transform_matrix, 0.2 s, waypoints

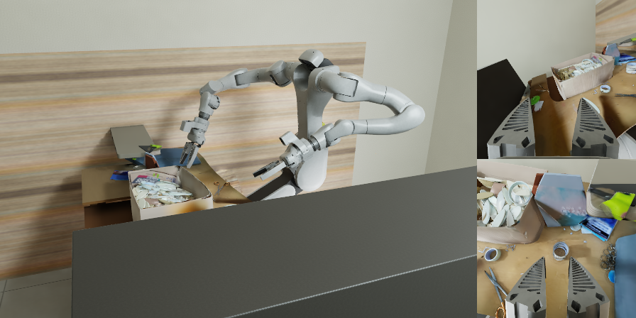R 539 -244 93, 43 12 -89, 27 -96 0, 60. L 352 260 194, 91 -1 -42, -15 -95 -29, 118. Camera 955 1686 830, -32 -88 -34, -94 34 0
right matrix: 0.862 0.265 0.432 0.539 0.237 -0.964 0.118 -0.244 0.448 0.000 -0.894 0.093; gripper: 0.060
left matrix: 0.395 -0.145 0.907 0.352 -0.326 -0.945 -0.010 0.260 0.859 -0.292 -0.421 0.194; gripper: 0.118

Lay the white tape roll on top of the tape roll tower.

right matrix: 0.860 0.261 0.438 0.539 0.233 -0.965 0.118 -0.244 0.454 0.001 -0.891 0.096; gripper: 0.059
